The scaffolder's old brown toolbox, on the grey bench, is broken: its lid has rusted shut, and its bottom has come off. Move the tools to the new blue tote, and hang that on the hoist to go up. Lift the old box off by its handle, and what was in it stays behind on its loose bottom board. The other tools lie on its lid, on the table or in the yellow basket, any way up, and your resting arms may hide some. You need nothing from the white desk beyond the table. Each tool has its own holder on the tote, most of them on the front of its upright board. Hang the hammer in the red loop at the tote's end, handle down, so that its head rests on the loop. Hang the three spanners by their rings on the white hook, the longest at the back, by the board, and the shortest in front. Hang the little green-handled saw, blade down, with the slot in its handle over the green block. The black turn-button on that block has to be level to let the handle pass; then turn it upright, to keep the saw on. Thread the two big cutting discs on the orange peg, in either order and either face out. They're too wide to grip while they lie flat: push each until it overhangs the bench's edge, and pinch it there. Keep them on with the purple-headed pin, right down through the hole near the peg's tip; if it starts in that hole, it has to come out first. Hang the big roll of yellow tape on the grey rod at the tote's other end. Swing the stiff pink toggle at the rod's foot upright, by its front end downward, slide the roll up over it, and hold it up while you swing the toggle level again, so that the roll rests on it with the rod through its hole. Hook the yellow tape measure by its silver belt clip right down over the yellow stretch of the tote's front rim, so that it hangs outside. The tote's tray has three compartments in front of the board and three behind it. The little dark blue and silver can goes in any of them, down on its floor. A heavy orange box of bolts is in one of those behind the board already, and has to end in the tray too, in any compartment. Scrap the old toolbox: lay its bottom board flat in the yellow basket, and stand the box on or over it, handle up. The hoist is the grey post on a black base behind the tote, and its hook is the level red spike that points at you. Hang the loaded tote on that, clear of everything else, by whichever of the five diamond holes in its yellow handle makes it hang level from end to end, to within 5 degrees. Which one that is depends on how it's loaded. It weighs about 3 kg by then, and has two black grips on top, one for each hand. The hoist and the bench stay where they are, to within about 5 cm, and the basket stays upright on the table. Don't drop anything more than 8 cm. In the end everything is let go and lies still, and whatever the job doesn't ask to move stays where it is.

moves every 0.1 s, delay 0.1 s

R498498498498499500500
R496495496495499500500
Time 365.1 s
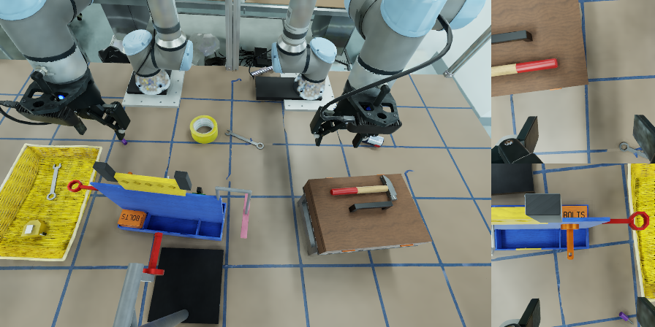C561 R423619332493599492401494510087 L563618327502599488400502504087

R490489491488497500500
R484482486482495500500
R479476482476494500500
R476472479472493500500
R474469477470492501500
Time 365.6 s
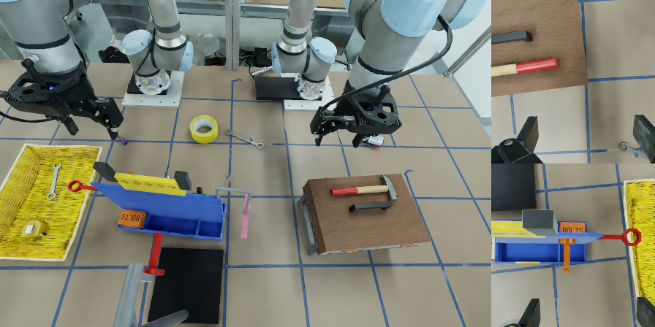C561 R420615329494597478400496508087 L563618327502599488400502504087

R473467476469492501500
R479474482476494501500
R486482488483496501500
R492489494490498501500
R496494497495499500500
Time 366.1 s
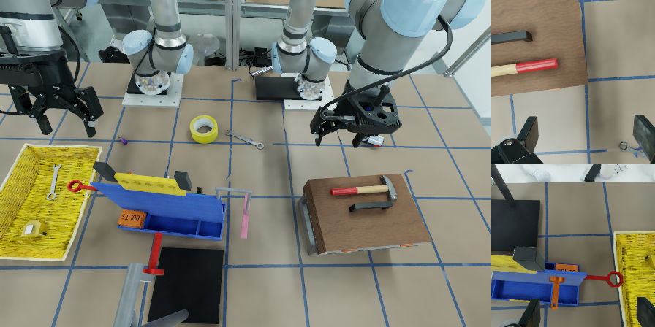C561 R413608323495588453400496502087 L563618327502599488400502504087

R498497499
R499498500
hold
R495504495
R484519481499498499500
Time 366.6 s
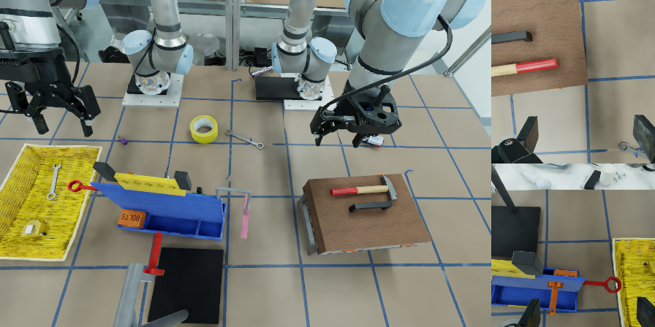C561 R412607322496587450400496501087 L563618327502599488400502504087

R467541461499496498500
R444569441498494496500
R419595427496492495500
R430581440496493496500
R413597441494492496500
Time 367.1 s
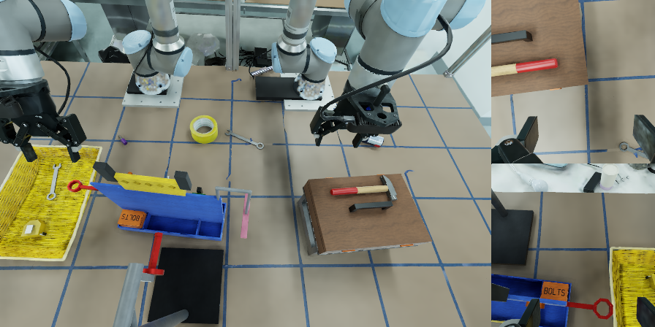C561 R401621310500586449400499497087 L563618327502599488400502504087

R434573460496494497500
R416592462494493497500
R401607469491492497500
R418590477492493497500
R408600486490493498500
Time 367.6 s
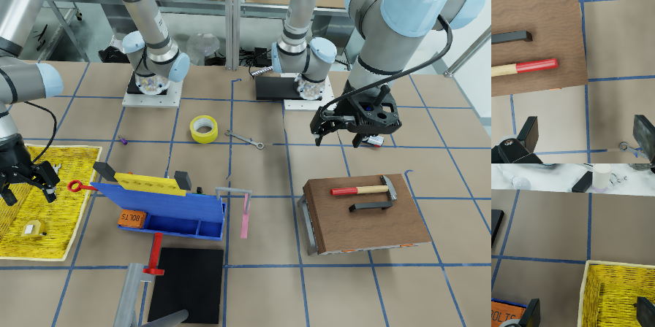C561 R376647296507582444401502489087 L563618327502599488400502504087

R433573494492495499500
R427580502491495499500
R427581509490495500500
R430579514490495500500
R443566514491496500500
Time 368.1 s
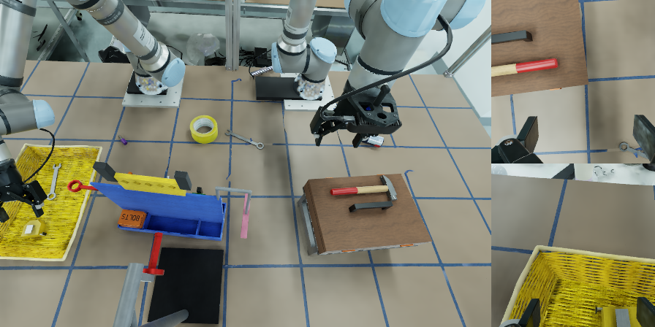C561 R353673294512576437401502483087 L563618327502599488400502504087

R461545512493497500500
R478528508496499500500
R489515505
R495508502
R498504501
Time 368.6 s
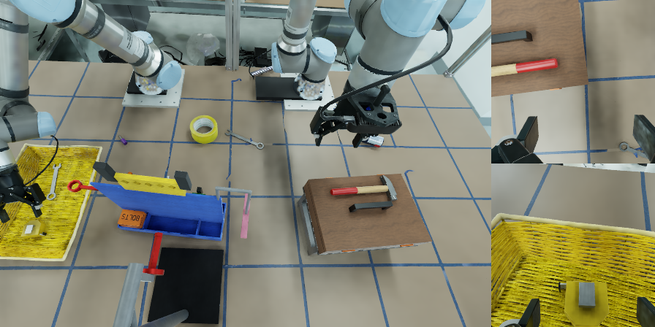C561 R341686297514572432402500480087 L563618327502599488400502504087

R499502501
hold
hold
R500504499500500500488
R500507498500501500488
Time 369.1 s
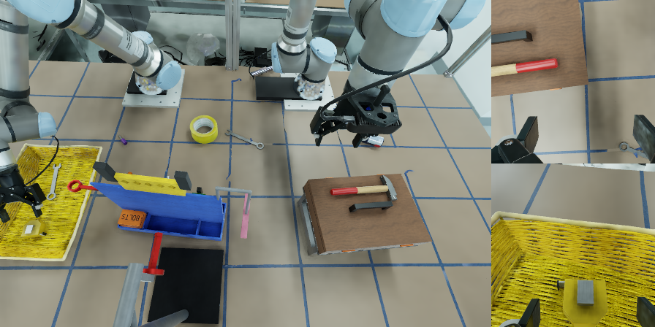C561 R341686297514572432402500481087 L563618327502599488400502504087

R500511497500501500488
R501514495
R502515494500502500500
R502514494
R501511495
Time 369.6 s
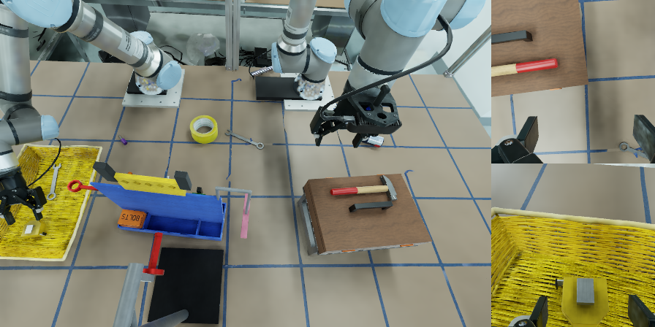C561 R341689297513572432402500482075 L563618327502599488400502504087

R501511496500502500500
R501510496
R501510496
R501510496
R501509496500502500500
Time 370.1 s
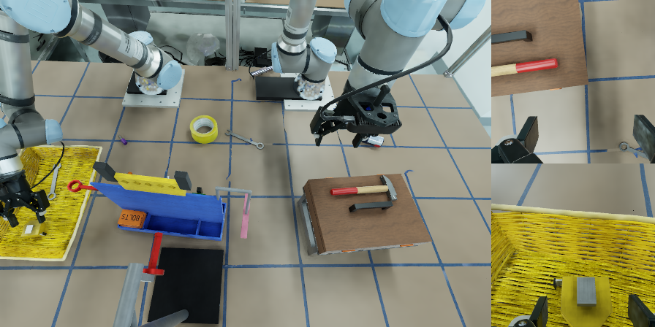C561 R341693296512572431401500483075 L563618327502599488400502504087

R501509496
R501507497
R501506497
R501505497
R501505497
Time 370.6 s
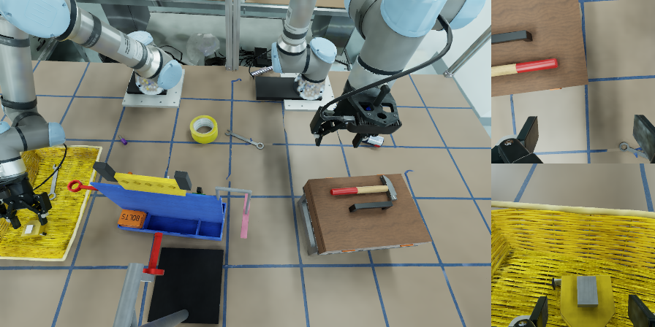C561 R341695295511572431401500485075 L563618327502599488400502504087

R501505497
R501505497
R501505498
R501505498
R500505498
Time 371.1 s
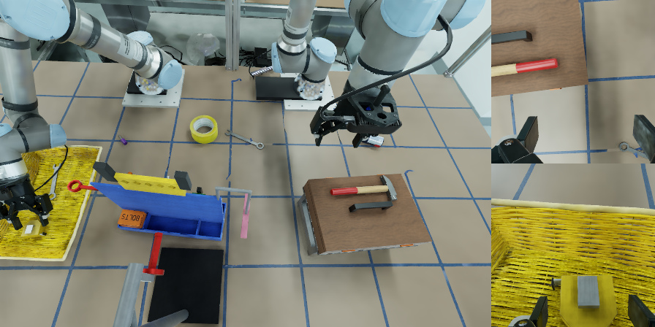C561 R341696294511572431401500485075 L563618327502599488400502504087

R500504498
R500504498
R501504498
R501504498
R501505498
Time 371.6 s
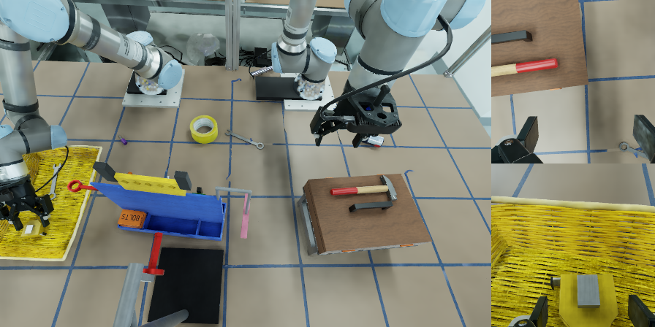C561 R341697294511572431401500485075 L563618327502599488400502504087

R501504498
R500503498
R500502498
R500501498500500500460
R500501498500500500460
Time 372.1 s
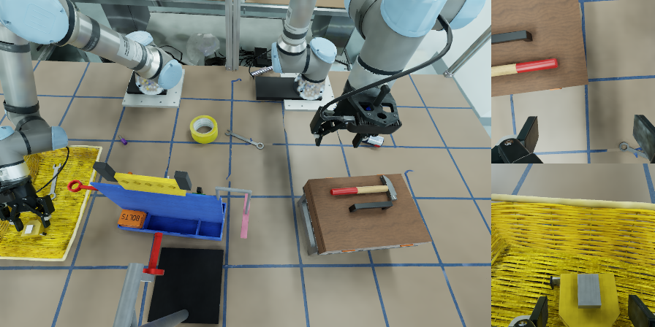C561 R341698294511572431401500485075 L563618327502599488400502504087

R501501499500500500460
hold
R501501500500500500460
R501501500500500500460
R500501500500500500460
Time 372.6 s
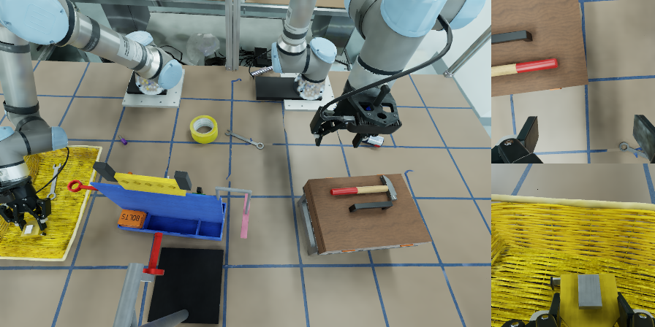C561 R341698294511572431401500485051 L563618327502599488400502504087

R500501500500500500460
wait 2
R501496500
R501492500
R501481500
R501471500
R500473500
R500479500
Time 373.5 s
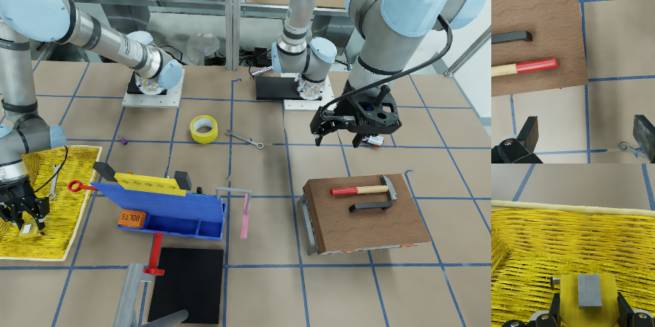C561 R342695293511572431401500485051 L563618327502599488400502504087

R500487500
R500492500
R500496500
hold
hold
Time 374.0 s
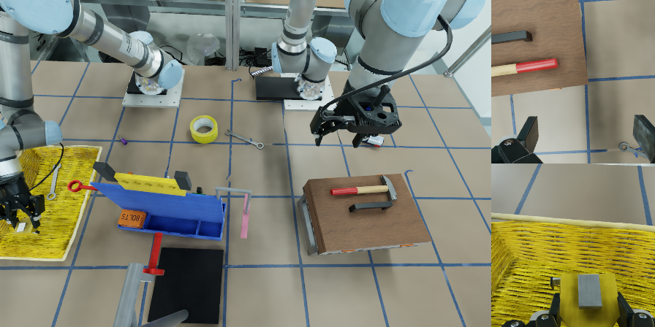C561 R342691293511572431401500485051 L563618327502599488400502504087

hold
R500502500
R500503500
R500502500
R500502500
R500503500
R500503500
R500503500
R500503500
R500503500
R500503500
R500502500
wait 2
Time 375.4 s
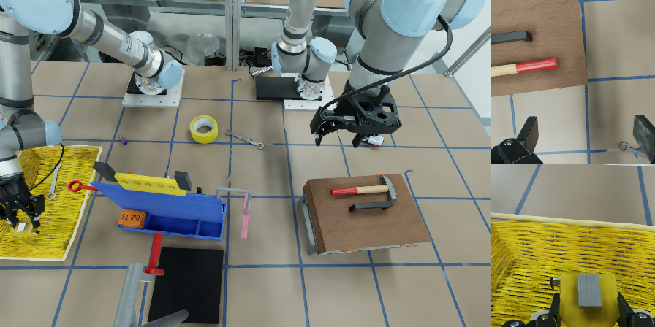C561 R342691293511572431401500485051 L563618327502599488400502504087

R504497502501500501490
R517488507505498504490
R536476517509495508490
R558462531515491513490
R578451551520486517490
R594444573524482521490
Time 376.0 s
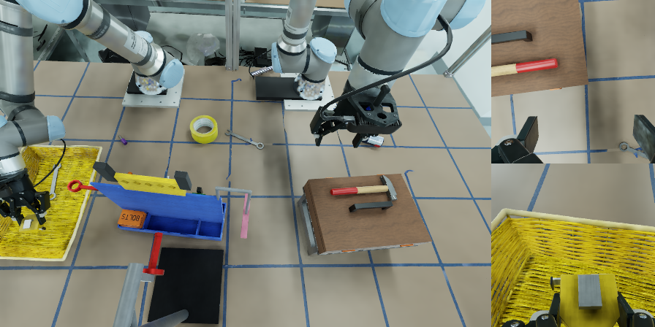C561 R349687297509577437402496481051 L563618327502599488400502504087

R577455564520485518490
R582454583521482520490
R582456600523480522490
R564465584518483518490
R565466599520481520490
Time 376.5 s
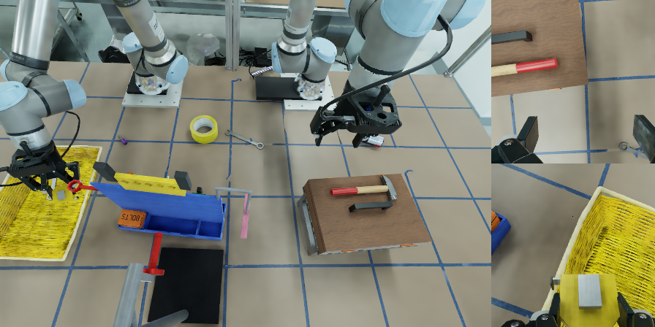C561 R374673318501590457409484462051 L563618327502599488400502504087

R559469608520480520490
R555471614521479521490
R540479590516483516490
R531483580514485515490
R521489560510489511490
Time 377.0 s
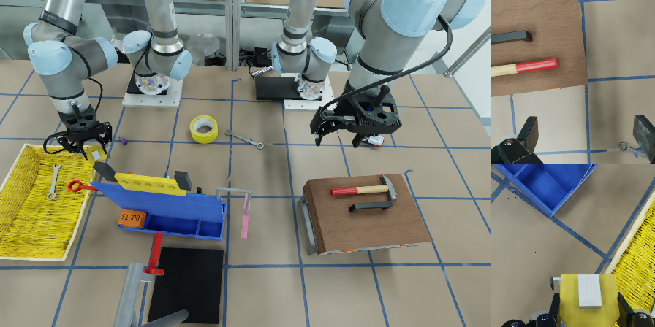C561 R392663348489596476423477441051 L563618327502599488400502504087

R513492541507492507490
R508495526504495505490
R504497515502497502490
R502499508
R501499504
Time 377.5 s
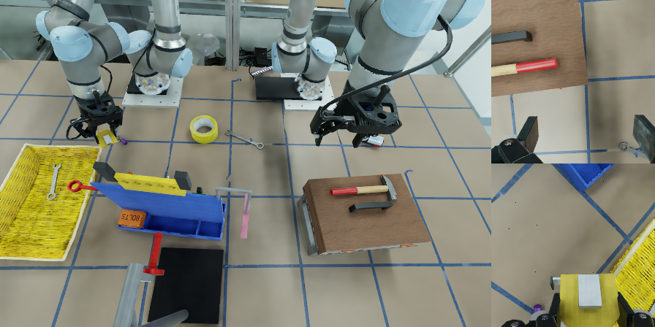C561 R396661360484597482429476434051 L563618327502599488400502504087

R501500502
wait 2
R503502500502499501490
R511508497507497502490
R522518493515494506490
R537529487523489510490
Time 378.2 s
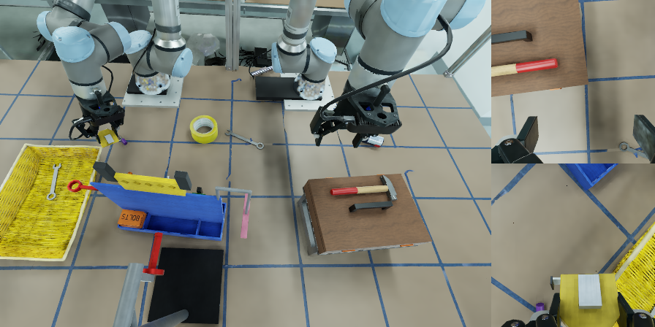C561 R397662360483597484430477432051 L563618327502599488400502504087

R553540483529484516490
R568550480534479523490
R581557480535474529490
R591561481533470534490
R597562484529468536490
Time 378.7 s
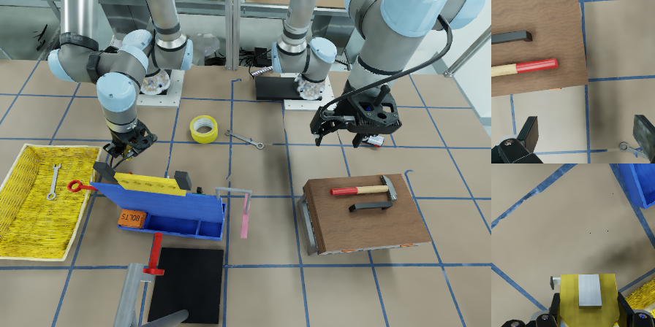C561 R413674355467594509446490416051 L563618327502599488400502504087

R596559488523467536490
R587552492517470532490
R569540495512476525490
R547527498507483516490
R528516499504490510490
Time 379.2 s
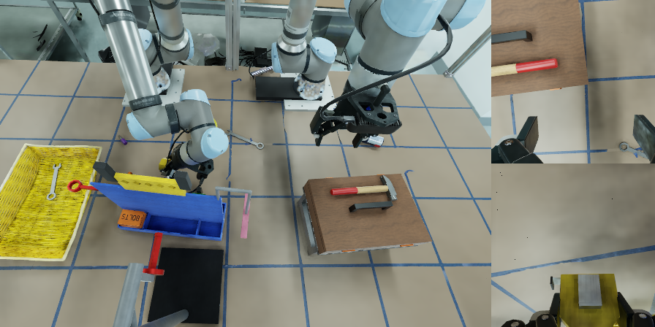C561 R439691351434574515477499403051 L563618327502599488400502504087

R514508499502495505490
R507504499501497502490
R503501499
hold
hold
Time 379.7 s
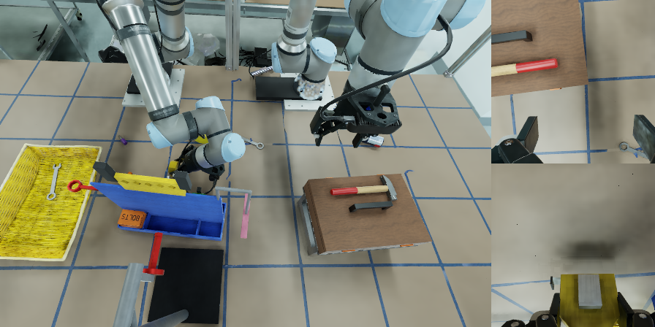C561 R445694351429570512483500401051 L563618327502599488400502504087

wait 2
R500500500
R500501500
R500503500
R500504500
R500505501
R500505501
R499505501
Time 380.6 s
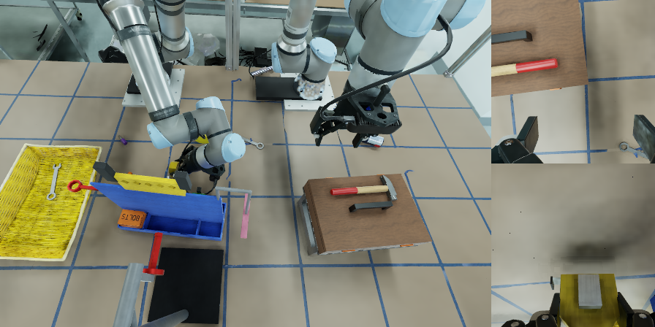C561 R445695351429570512484500401051 L563618327502599488400502504087

R499504501
R499504501
R499505501
R499505501
R499504501
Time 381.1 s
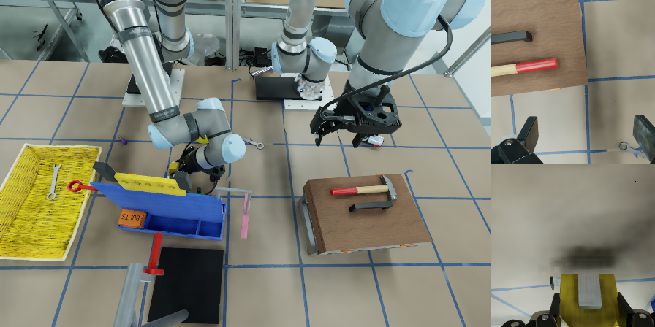C561 R445696351429570512484500401051 L563618327502599488400502504087

R499504501
R499504501
R499504501
R499505501
R499505501
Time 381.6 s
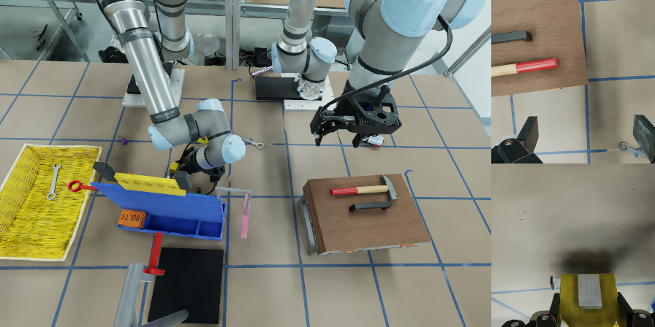C561 R445697351429570512484500401051 L563618327502599488400502504087

R499504501
R499503501
R499502501
hold
hold
R500501500500500500525
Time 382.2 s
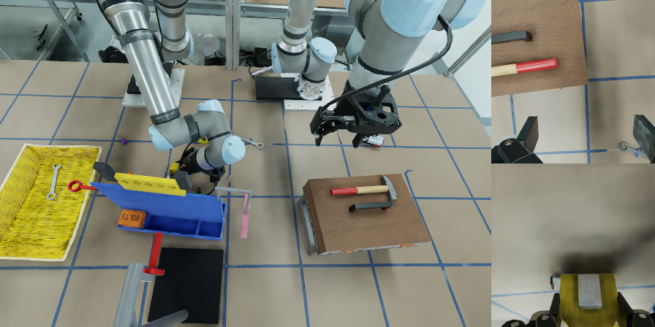C561 R445698351429570512484500401051 L563618327502599488400502504087

R500500500500500500525
R500500500500500499525
R500500500500500499525
R500500500499500492522
R500500500498500485506
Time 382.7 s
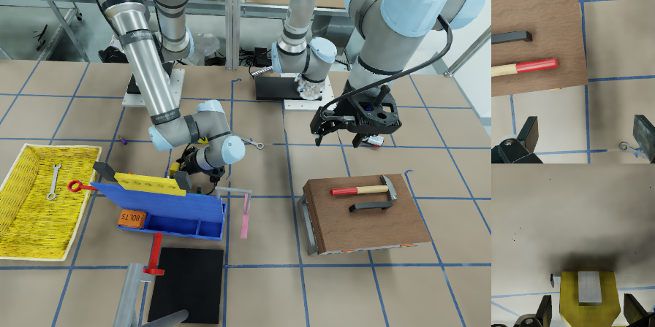C561 R445698351429570512484501401072 L563618327502599488400502504087

R500499499497500478500
R501498499496500473500
R501498499495500470500
R501498498494500469500
R501497498494500468500
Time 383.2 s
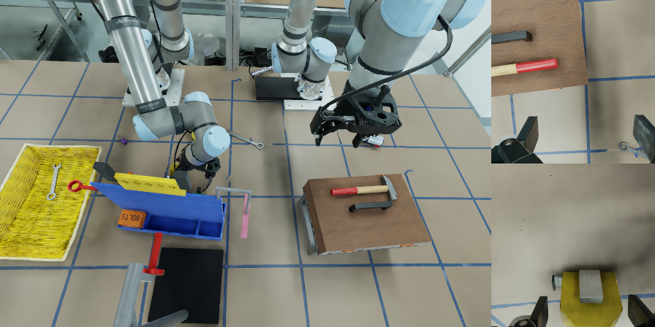C561 R445699351446584510484501401075 L563618327502599488400502504087

R502497498494500468500
R502497498494500468500
R502496498494500468500
R502496498494500468500
R502496498494500468500
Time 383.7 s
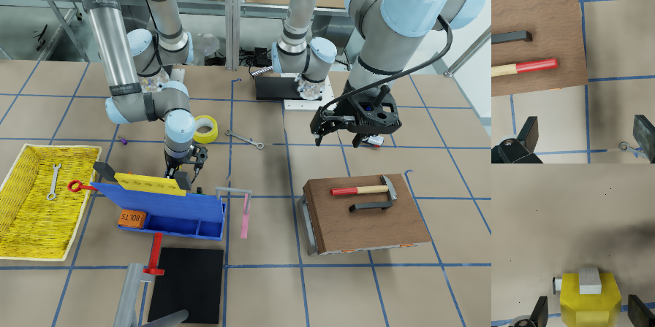C561 R445699351477597505484501401075 L563618327502599488400502504087

R501496499494500468500
R501496499494500467500
R501496499494500467500
R501495498494500467500
R501495498494500468500
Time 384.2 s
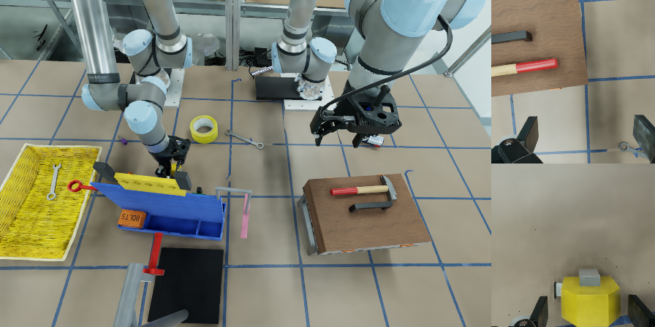C561 R445699351510599499484501401075 L563618327502599488400502504087

R501494498494500468500
R501494498494500468500
R501494498494501468500
R501494498494501468500
R500495498494501468500
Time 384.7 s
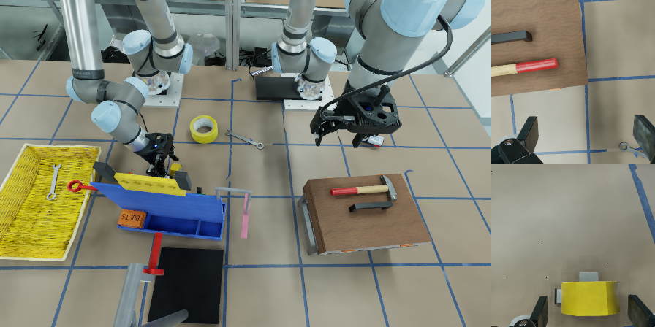C561 R445698351543590494484501401075 L563618327502599488400502504087

R500496498496500475500
R500497499497500483500
R500497499498500490500
R500498499499500495500
hold
